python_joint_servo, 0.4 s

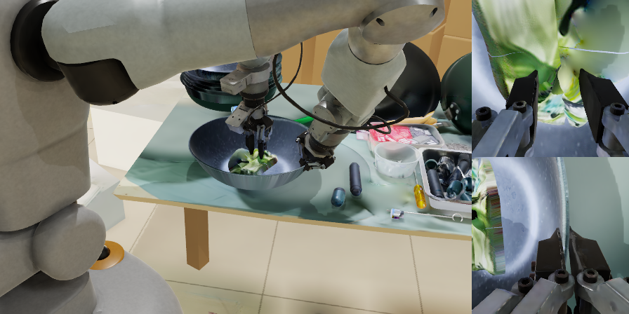R joints 55 33 -122 98 146 -16 2, 520 -241 73, 39 44 -81, -9 -86 -50, 5. L joints 152 91 -99 -58 13 -34 62, 550 -91 43, 9 -2 -100, 14 99 -1, 28. Camera -386 -689 674, 71 50 -50, 58 -81 1
right.servo_j([0.957, 0.584, -2.122, 1.704, 2.543, -0.281, 0.031])
right.gripper.move(0.005)
left.servo_j([2.653, 1.592, -1.730, -1.010, 0.218, -0.586, 1.089])
left.gripper.move(0.028)

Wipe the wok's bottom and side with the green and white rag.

right.gripper.move(0.000)
left.servo_j([2.648, 1.539, -1.725, -1.024, 0.241, -0.621, 1.068])
left.gripper.move(0.000)
